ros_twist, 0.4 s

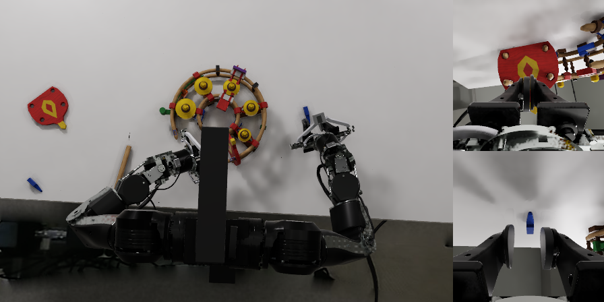R 343 -229 30, 74 26 -62, -33 95 0, 31. L 233 24 74, 42 -74 -53, 90 40 16, 0. Camera 10 -17 1560, 15 1 -99, 7 -100 0

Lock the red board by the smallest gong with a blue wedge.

right_twist: {linear: {x: 0.004, y: 0.002, z: -0.014}, angular: {x: 0.00, y: 0.00, z: 0.00}}
right_gripper: {position: 0.032}
left_twist: {linear: {x: 0.000, y: 0.000, z: 0.000}, angular: {x: 0.00, y: 0.00, z: 0.00}}
left_gripper: {position: 0.000}
